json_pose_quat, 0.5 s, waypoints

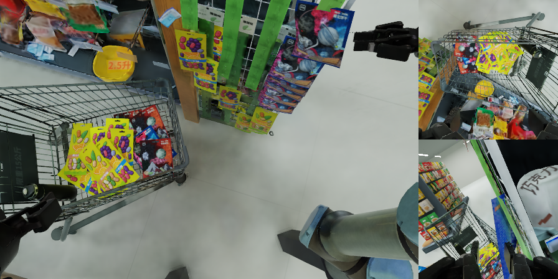R 515 -386 1119, 45 85 -29, 71 -53 -47, 36. L 371 362 1172, 49 -2 -87, 0 100 -2, 88. Camera 253 59 1717, 24 -8 -97, -31 -95 0
{"right": {"position": [0.515, -0.386, 1.119], "rotation": [0.426, -0.770, -0.228, -0.417], "gripper": 0.036}, "left": {"position": [0.371, 0.362, 1.172], "rotation": [0.253, -0.002, 0.967, -0.009], "gripper": 0.088}}

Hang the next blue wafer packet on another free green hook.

{"right": {"position": [0.470, -0.364, 1.172], "rotation": [0.424, -0.770, -0.230, -0.417]}}
